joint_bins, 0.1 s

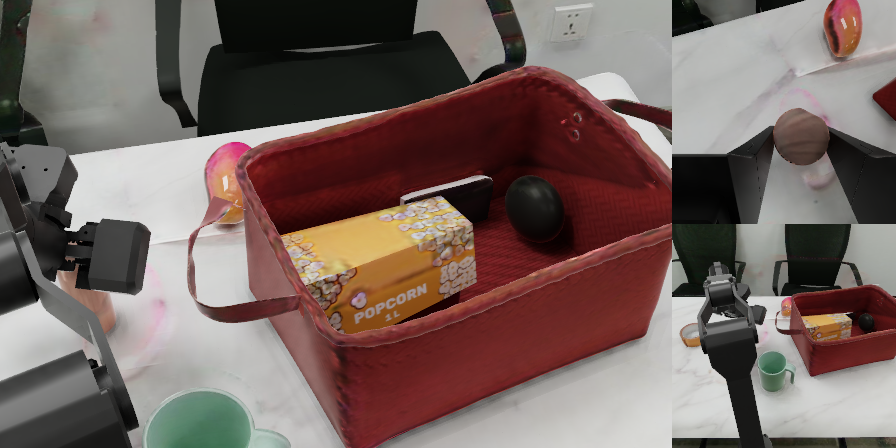R joints -4 121 95 -35 21 31, 505 -94 94, 42 -39 -82, -66 -75 3, 39. Camera -120 -7 720, 61 -37 -71, -52 -85 0

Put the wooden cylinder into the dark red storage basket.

127 124 135 119 125 122 0
